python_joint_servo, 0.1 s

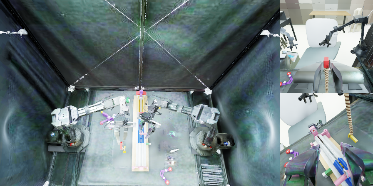R joints -28 15 12 72 83 -104, 9 -27 211, -85 38 -35, 48 84 -25, 36. L joints 18 7 -13 -72 108 90, -79 96 386, -95 0 -32, 0 100 1, 9. Camera -208 17 1216, 45 -1 -89, 2 -100 2
right.servo_j([-0.496, 0.269, 0.205, 1.253, 1.447, -1.820])
right.gripper.move(0.036)
left.servo_j([0.317, 0.122, -0.226, -1.258, 1.883, 1.565])
left.gripper.move(0.009)

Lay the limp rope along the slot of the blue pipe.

right.servo_j([-0.476, 0.317, 0.166, 1.292, 1.500, -1.851])
left.servo_j([0.334, 0.145, -0.269, -1.348, 1.890, 1.528])
left.gripper.move(0.000)
